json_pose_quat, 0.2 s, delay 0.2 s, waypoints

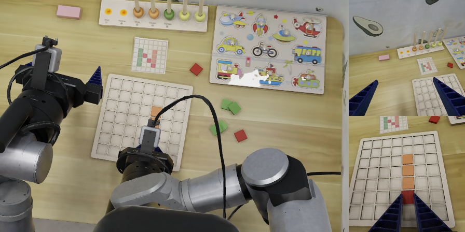R 325 52 24, 65 4 -75, -5 -99 -10, 24. L 441 212 235, 82 -13 -56, -16 -99 0, 103. Camera 135 -28 1126, 24 2 -97, 10 -99 0
{"right": {"position": [0.325, 0.052, 0.024], "rotation": [0.035, -0.936, 0.043, -0.348], "gripper": 0.024}, "left": {"position": [0.441, 0.212, 0.235], "rotation": [0.037, 0.879, -0.074, 0.469], "gripper": 0.103}}

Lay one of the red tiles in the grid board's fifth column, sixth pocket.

{"right": {"position": [0.326, 0.053, 0.022], "rotation": [0.037, -0.936, 0.043, -0.348], "gripper": 0.013}}
